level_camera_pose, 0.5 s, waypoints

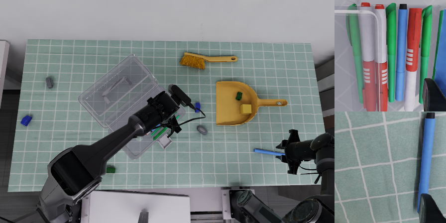R 457 789 25, -3 100 -1, -17 -2 -99, 28. L 38 778 144, 5 100 4, 69 -1 -73, 11. Camera 868, 6 98 21, 100 -6 0
R614697256497600499483498401028 L509694286505600504569499427011

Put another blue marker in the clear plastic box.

R616708258497600498483498401037 L510702286500600500569500428000
